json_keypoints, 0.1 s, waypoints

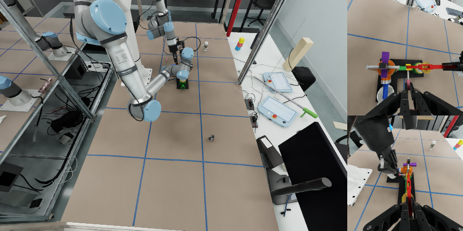R 443 -87 194, -2 54 -84, 100 8 2, 12. L 380 23 168, 25 -18 -95, 7 -98 21, 11. Camera 402 -1118 1009, -2 56 -83, 100 6 1
{"right": {"points": [446.3, -151.6, 295.3, 427.4, -88.3, 193.8, 459.4, -85.8, 194.5]}, "left": {"points": [349.6, 44.9, 281.9, 380.8, 7.4, 171.1, 378.5, 38.0, 164.5]}}

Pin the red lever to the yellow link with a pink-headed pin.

{"right": {"points": [446.9, -151.0, 296.2, 433.7, -88.4, 194.2, 453.7, -86.9, 194.5]}, "left": {"points": [362.7, 44.5, 282.7, 393.0, 12.4, 170.7, 391.5, 32.0, 166.5]}}
